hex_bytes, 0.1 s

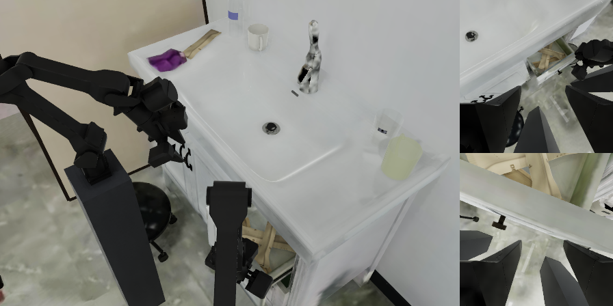R 38 1106 532, 23 93 28, 83 -4 -56, 55. L -129 798 733, 53 85 1, 2 0 -100, 61. Camera 890, 0 74 67, 100 0 0

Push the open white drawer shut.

8348108337E783B81C5A28008008008008008004B3
